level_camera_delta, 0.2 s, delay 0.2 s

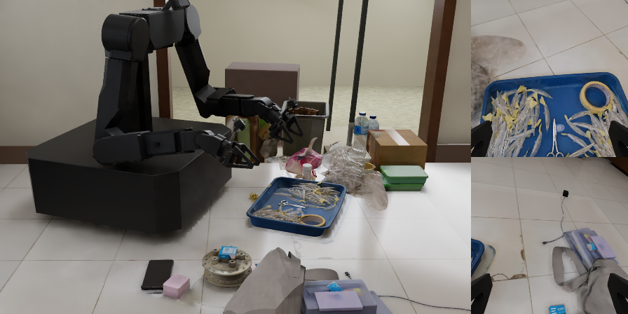R 53 573 1509, 88 35 -31, -23 -27 -94, 99. L 222 605 1873, 71 59 -38, -45 -3 -89, 99. Camera 876, 0 34 94, 100 0 0

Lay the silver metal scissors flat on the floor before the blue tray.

R500500500500500500499 L476572521518492545500
